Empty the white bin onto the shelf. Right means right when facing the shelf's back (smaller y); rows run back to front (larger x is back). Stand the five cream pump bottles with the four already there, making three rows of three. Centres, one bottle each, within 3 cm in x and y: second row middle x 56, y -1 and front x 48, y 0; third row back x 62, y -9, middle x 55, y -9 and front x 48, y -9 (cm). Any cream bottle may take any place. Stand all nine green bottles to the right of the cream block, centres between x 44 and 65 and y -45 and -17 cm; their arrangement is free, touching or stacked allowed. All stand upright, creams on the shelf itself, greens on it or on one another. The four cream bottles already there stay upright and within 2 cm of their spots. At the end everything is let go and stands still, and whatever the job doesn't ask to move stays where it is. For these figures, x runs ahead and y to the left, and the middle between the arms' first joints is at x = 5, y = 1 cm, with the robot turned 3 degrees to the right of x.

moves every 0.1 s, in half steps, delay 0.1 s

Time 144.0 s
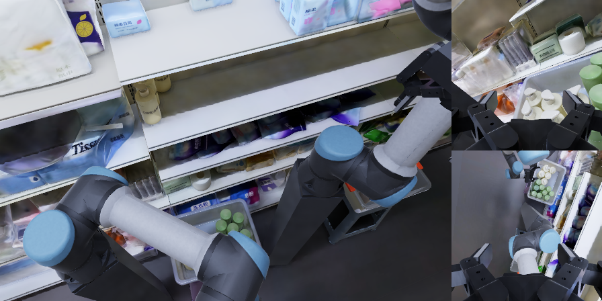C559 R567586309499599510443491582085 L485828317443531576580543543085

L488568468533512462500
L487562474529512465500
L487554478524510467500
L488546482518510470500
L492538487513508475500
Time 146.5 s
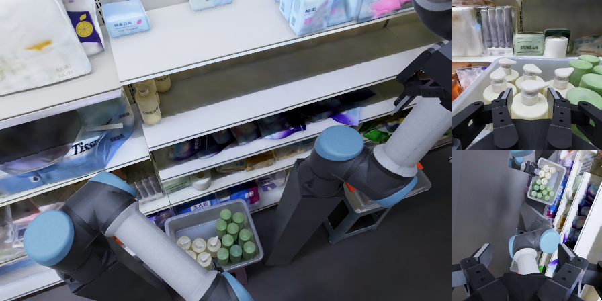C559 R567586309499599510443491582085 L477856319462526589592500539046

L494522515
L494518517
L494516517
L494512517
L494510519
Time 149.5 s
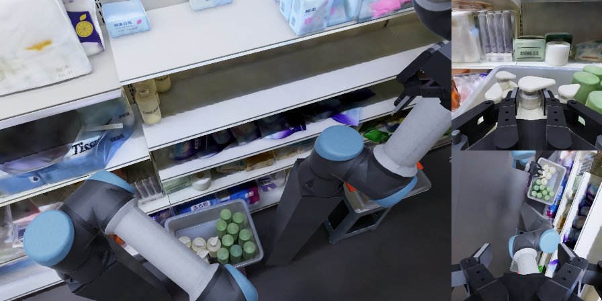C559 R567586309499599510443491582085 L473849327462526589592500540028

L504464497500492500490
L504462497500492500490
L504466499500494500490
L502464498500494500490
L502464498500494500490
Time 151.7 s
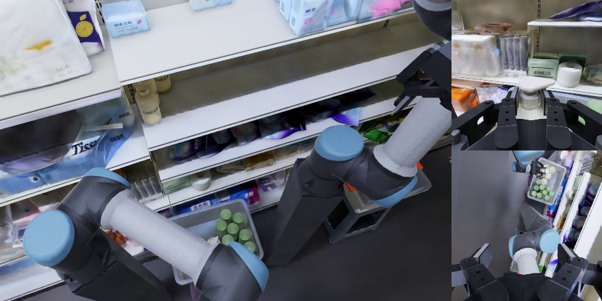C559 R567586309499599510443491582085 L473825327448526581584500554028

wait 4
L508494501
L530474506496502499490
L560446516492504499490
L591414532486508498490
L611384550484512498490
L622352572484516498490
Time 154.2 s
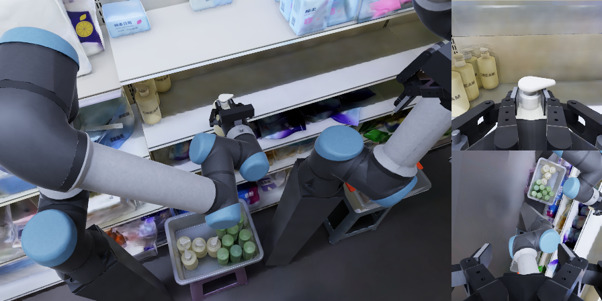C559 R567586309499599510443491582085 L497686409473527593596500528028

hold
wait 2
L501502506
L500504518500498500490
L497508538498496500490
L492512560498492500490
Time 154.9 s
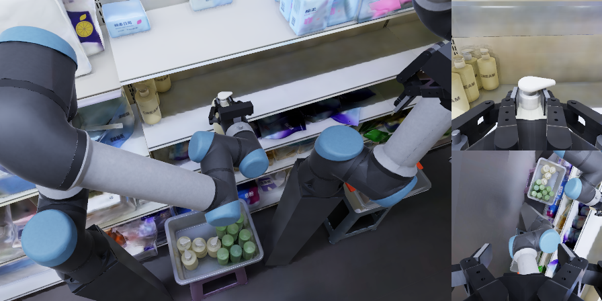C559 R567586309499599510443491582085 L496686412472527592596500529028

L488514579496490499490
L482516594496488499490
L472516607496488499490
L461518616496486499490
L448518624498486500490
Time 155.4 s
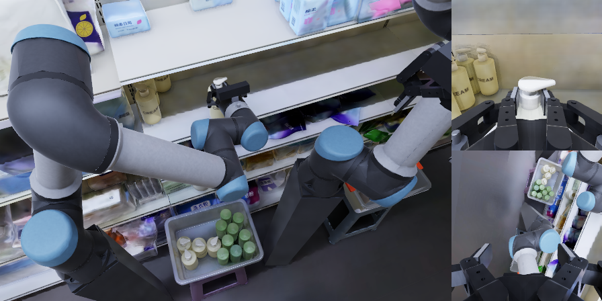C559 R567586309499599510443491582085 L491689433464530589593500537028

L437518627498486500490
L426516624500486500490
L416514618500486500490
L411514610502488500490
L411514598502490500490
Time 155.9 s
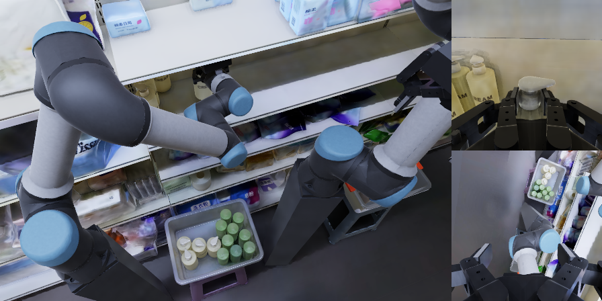C559 R567586309499599510443491582085 L473693461455530584588500547028

L415514580502490502490
L425512565502490502490
L444508547502494502490
L466506530
L486504512
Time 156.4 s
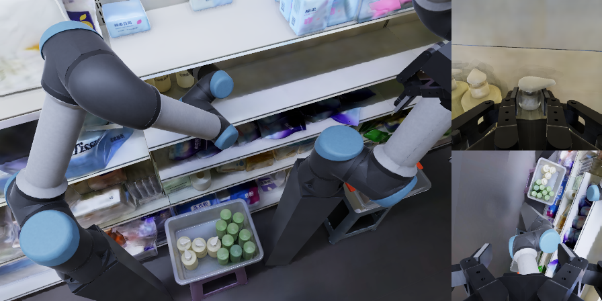C559 R567586309499599510443491582085 L458694475450528582585501552028

L498504504
hold
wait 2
L502512502
L502522502
L500522500
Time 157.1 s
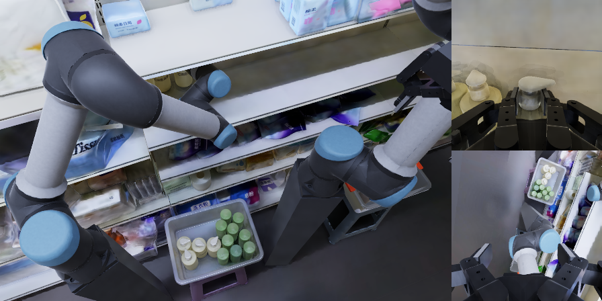C559 R567586309499599510443491582085 L457696475450528582585501552028

L500516500
L500510500
L502508500
L502506500500498500540
L500506500500498500540
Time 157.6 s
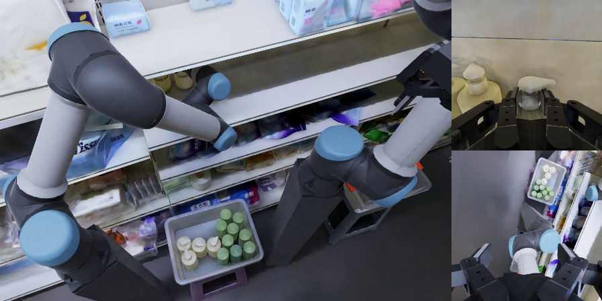C559 R567586309499599510443491582085 L457698475449528582585501553028

L500506500500500500540
L502504500500500500533
L502504500500500500521
L500502500500500500509
L505496493
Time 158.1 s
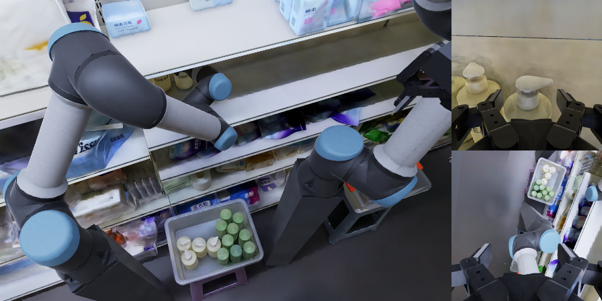C559 R567586309499599510443491582085 L457698475449528581585500553070

L508496485
L513496479
L513496479
L512496481
L510494483
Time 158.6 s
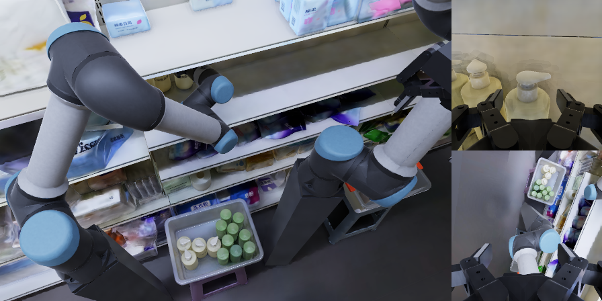C559 R567586309499599510443491582085 L460699472449528581585501553070

L508494485
L508494485
L508494487
L505494491
L505484489
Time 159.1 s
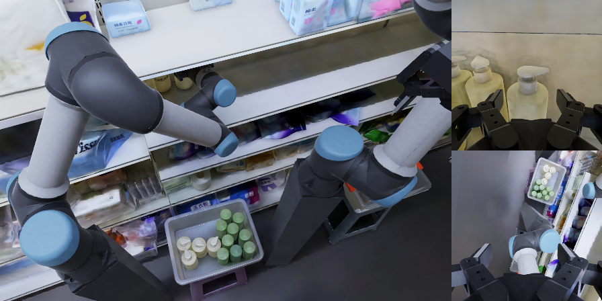C559 R567586309499599510443491582085 L461699469449528581585501553070

L508478485
L510470481
L510472483
L507480489
L503488494
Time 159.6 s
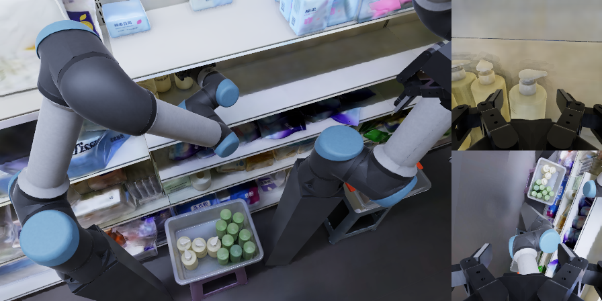C559 R567586309499599510443491582085 L463695466449528581585501553070

L500494498
L500494500
L500494500
L500494500
L500494500
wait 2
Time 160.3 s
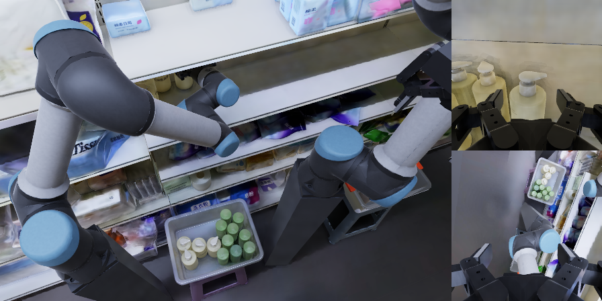C559 R567586309499599510443491582085 L463694465449528582585501553070

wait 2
L514500488498502500500
L548502452498508500500
L589502402498516498500
L617504356498524498500
L619504328498526498500
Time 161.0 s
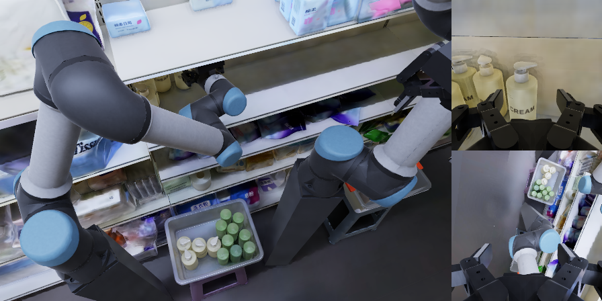C559 R567586309499599510443491582085 L477694451457529585589500545070

L604506318500528500500
L578506329502526500500
L552504359502522500500
L527502411502514500500
L509502461
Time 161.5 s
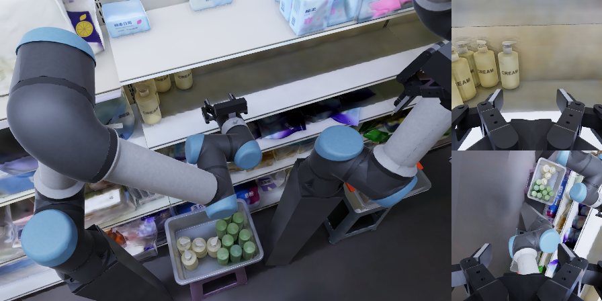C559 R567586309499599510443491582085 L494695416473528592596500528070

L501504490
hold
hold
hold
hold
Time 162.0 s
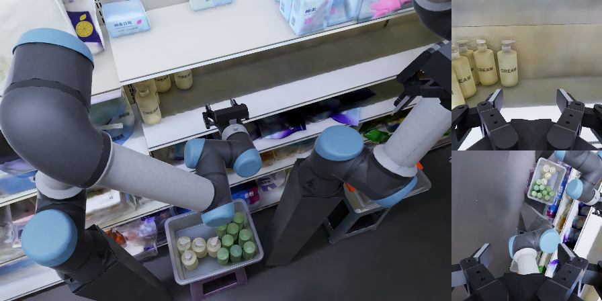C559 R567586309499599510443491582085 L494695415474528592596500527070

L507510495
L525534479496502498500
L554572452492504497500
L581612422488506496500
L598648394486508498500
L600680364484508498500
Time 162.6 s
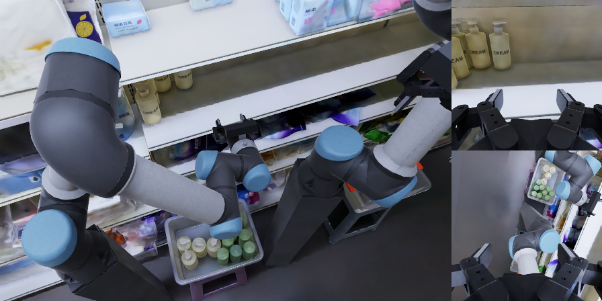C559 R567586309499599510443491582085 L507713402478534591597500524070

L593710336482508500500
L574732312484506500500
L540654376490504501500
L519660367492502501500
L495688346492500503500
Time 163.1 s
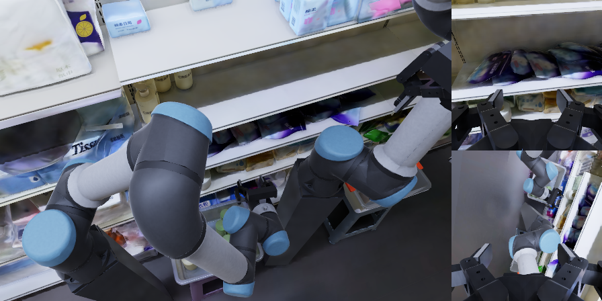C559 R567586309499599510443491582085 L521752370482544588598502520070

L493666364494500503500
L466664371
L439684361499498504500
L445662380
L424650398503496504500
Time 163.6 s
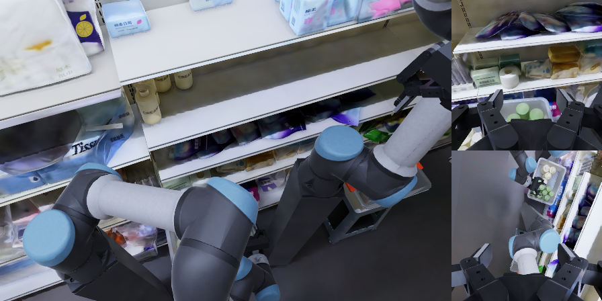C559 R567586309499599510443491582085 L512796335480546587598505520070

L395658404508496503500
L347706388514496504500
L338680423516496504500
L340654455518496500500
L349626483520496499500
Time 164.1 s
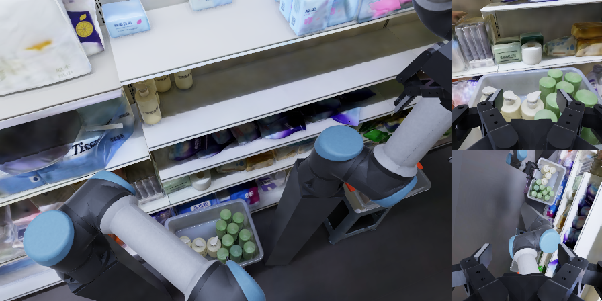C559 R567586309499599510443491582085 L483833317476537590597505524070

L367602501520498499500
L392578512516498498500
L417554518512498498500
L450532516508498497500
L477514509
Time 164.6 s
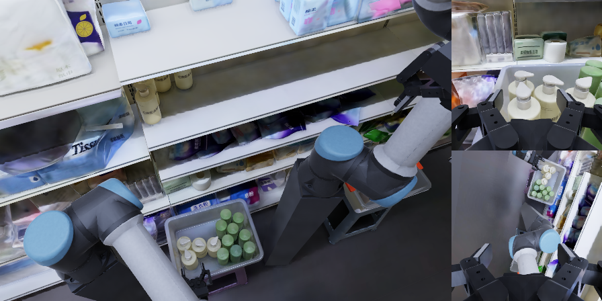C559 R567586309499599510443491582085 L460849318475526593597500526070

L494506503
L498502502
hold
L498502504
L496502503
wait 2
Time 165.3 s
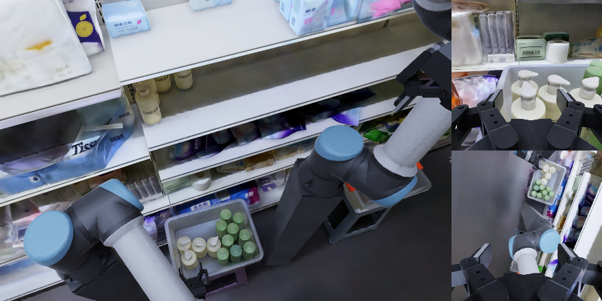C559 R567586309499599510443491582085 L459850319475526593597500526070

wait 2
L499510504500500500484
L497518508500500500484
L496526512500500500485
L496526512
L498528512
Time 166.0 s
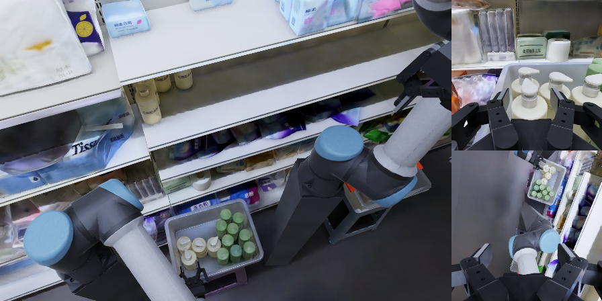C559 R567586309499599510443491582085 L458854320475526593597500526053

L498528512
L496526516
L496522516
L496518518
L498514518
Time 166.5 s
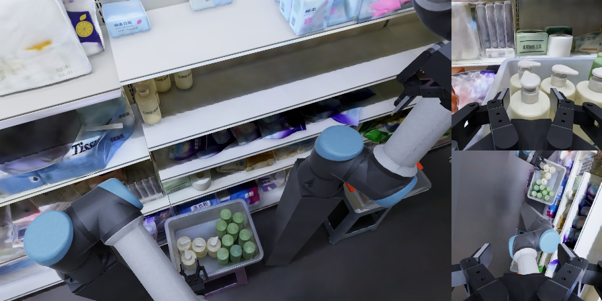C559 R567586309499599510443491582085 L457859324475526593597500526054

L497512520
L498510518
L496508518
L496504516
L498504514
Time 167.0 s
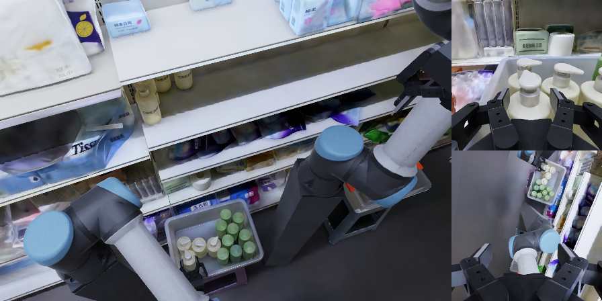C559 R567586309499599510443491582085 L456861328475526593597500526054

L498502514
L499502510500500500460
L499500504500500500460
L500500500500500502460
L500500500500500502464
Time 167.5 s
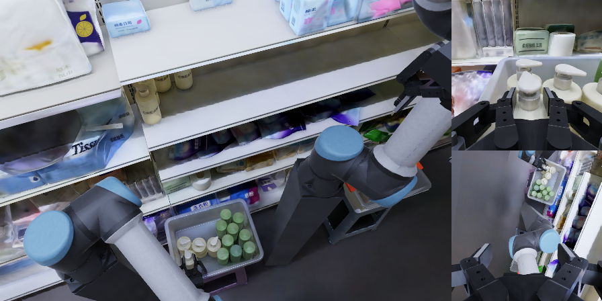C559 R567586309499599510443491582085 L456861329475526593597500526028

L500500500500500500472
L500500500500500500472
L500500500500500500472
hold
hold
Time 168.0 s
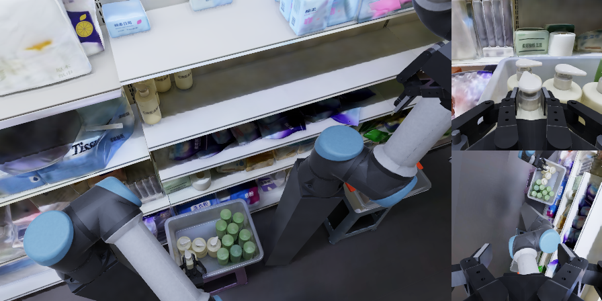C559 R567586309499599510443491582085 L456861329475526593597500526028

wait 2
L500492500
L500484500
L500472500
L502468498
L502464498
L502466498
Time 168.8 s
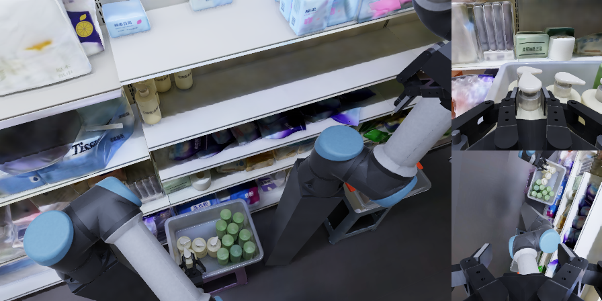C559 R567586309499599510443491582085 L456856330475526593597500526028

L502464498
L502466496
L502466496500492500490
L502466498500484500490
L502464498500476500490
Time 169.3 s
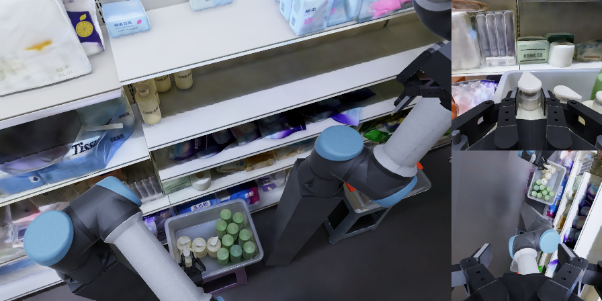C559 R567586309499599510443491582085 L456849329471526592595500530028

L502466498500480500490
L502466498500478500490
L502464498500478500490
L500462498500476500490
L500466498500480500490
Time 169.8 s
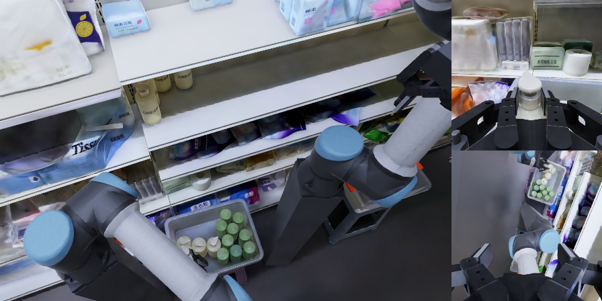C559 R567586309499599510443491582085 L456842329455526585588500547028

L500466498500480500490
L502466498500478498490
L502462498500476498490
L502466498500478500490
L502466498500478500490
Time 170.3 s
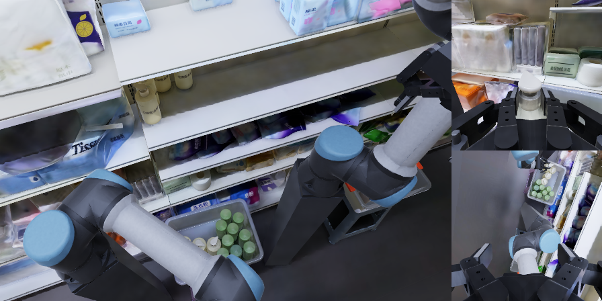C559 R567586309499599510443491582085 L456835329441526577579500561028

L502466498500478500490
L502462496500476500490
L502466498500478500490
L502466498500478500490
L502466498500478500490
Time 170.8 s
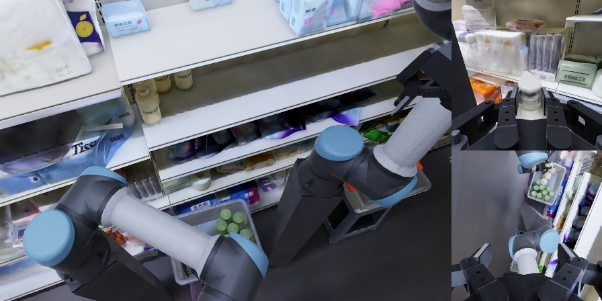C559 R567586309499599510443491582085 L456829329429526565568500574028

L502462498500476500490
L502464498500480500490
L502476498500488500490
L502488498
L502496500
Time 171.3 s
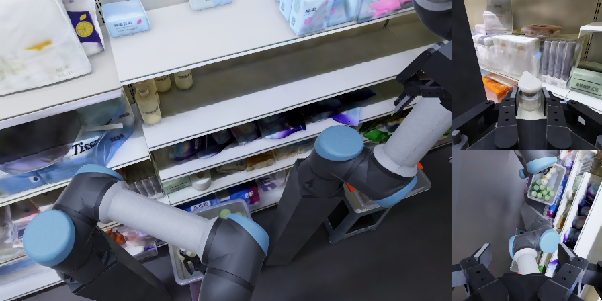C559 R567586309499599510443491582085 L456823329421526556558500582028

L502496500
L502496498
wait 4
L506494503
L521476509498504498490
L546450520494508497490
L569420531490514497490
L587396545488518496490
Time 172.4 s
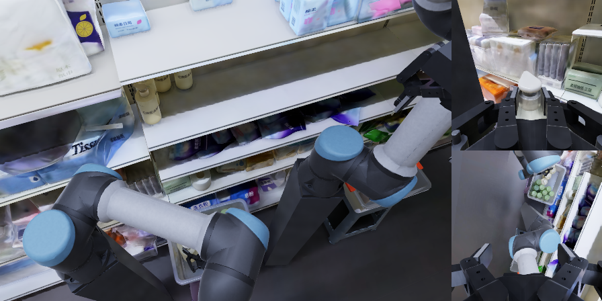C559 R567586309499599510443491582085 L463815332424528558561502579028

L595370559489522495490
L598348573491526495490
L594328587491528495490
L586312600493530495490
L573298610495530495490
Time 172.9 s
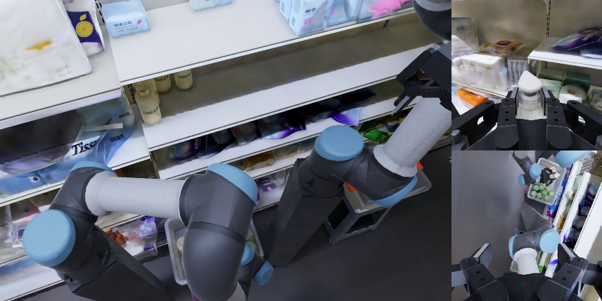C559 R567586309499599510443491582085 L484780349438536570576505565028

L556290614499532496490
L535288617501532496490
L515292617504530497490
L496300612506528499490
L481312604510524501490
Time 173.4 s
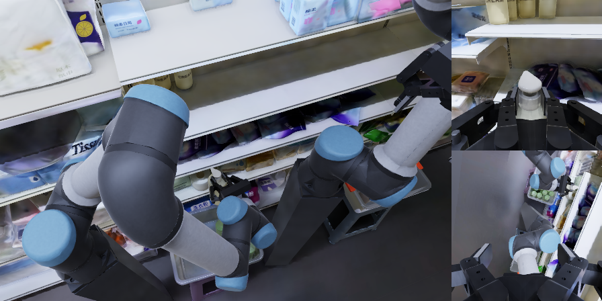C559 R567586309499599510443491582085 L491732375457536583589502545028

L470328593512522502490
L461348582512520502490
L459370567512518502490
L461396552510512501490
L471424537508508501490
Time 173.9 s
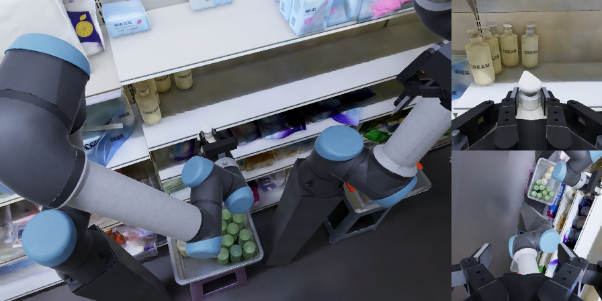C559 R567586309499599510443491582085 L482699393470528591595500531028

L481454522504506501490
L493480511
L499494504
hold
hold
